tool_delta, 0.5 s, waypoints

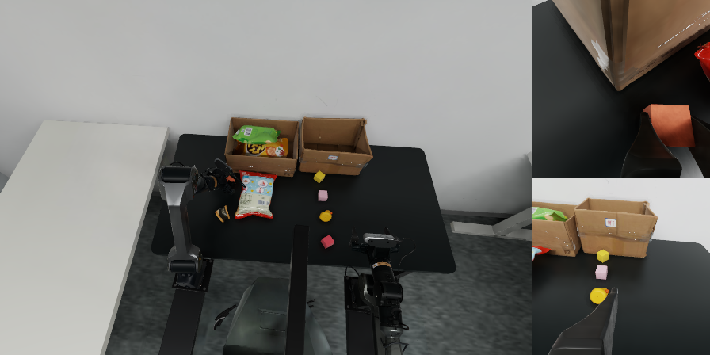R 373 900 323, 8 35 93, 100 -6 -6, 100. L -136 1087 609, 42 78 47, 76 -1 -65, 34. Camera 1110, 2 86 50, 100 -2 0

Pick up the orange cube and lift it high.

R530499560502489492500 L543533409487515479466
